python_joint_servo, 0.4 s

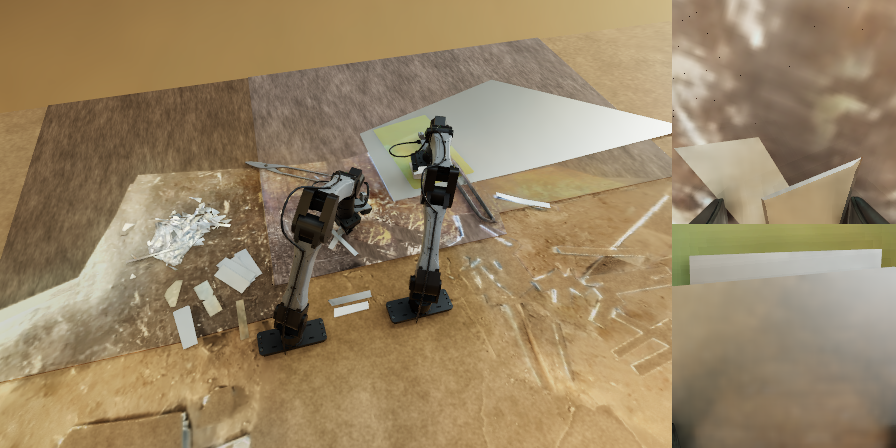R joints -24 153 146 -66 -5 -16, 531 -424 40, 30 -4 -95, -13 -99 0, 79. L joints -37 127 97 -58 -2 32, 347 -51 14, 4 1 -100, -93 -37 -4, 44. Camera -450 184 1130, 58 -15 -80, -24 -97 0
right.servo_j([-0.424, 2.669, 2.552, -1.158, -0.089, -0.285])
right.gripper.move(0.079)
left.servo_j([-0.637, 2.223, 1.694, -1.016, -0.033, 0.554])
left.gripper.move(0.044)

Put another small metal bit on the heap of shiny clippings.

right.servo_j([-0.416, 2.667, 2.503, -1.120, -0.080, -0.279])
right.gripper.move(0.092)
left.servo_j([-0.649, 2.219, 1.663, -1.006, -0.033, 0.576])
left.gripper.move(0.040)
